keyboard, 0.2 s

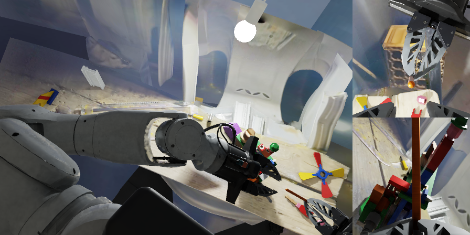R 319 741 42, -54 44 72, 59 -41 69, 5. L 218 681 82, 84 44 -30, -40 14 -91, 22. Camera 972, 0 94 33, 100 0 0

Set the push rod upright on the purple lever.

R> x5 L> d10 f1 s4 x1
